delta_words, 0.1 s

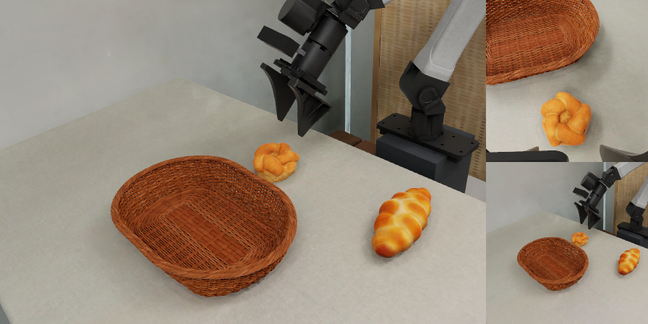R 44 456 811, -62 72 -31, -45 1 90, 74. Camera 548, -6 55 83, 99 11 0

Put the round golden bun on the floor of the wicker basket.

R right 2 down 13 away 1 ccw 1 close 1
